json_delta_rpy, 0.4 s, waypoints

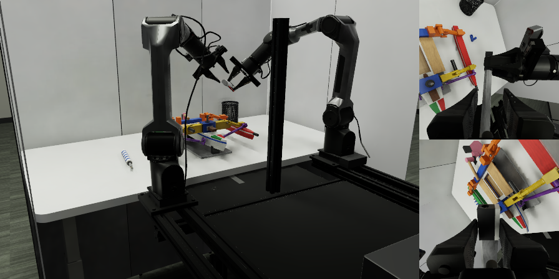R 341 -112 242, 30 63 -71, -58 -47 -67, 28. L 308 -47 289, 15 -75 -65, -29 -66 69, 35. Camera -816 626 453, 84 -46 -29, -49 -87 -1

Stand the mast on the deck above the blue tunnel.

{"right": {"position": {"x": -0.8, "y": 3.4, "z": 4.5}, "rotation": {"roll": 1.4, "pitch": -0.7, "yaw": 0.8}, "grip": 0.00}, "left": {"position": {"x": -0.7, "y": -0.2, "z": -0.7}, "rotation": {"roll": 0.0, "pitch": 0.1, "yaw": -0.2}, "grip": 0.36}}
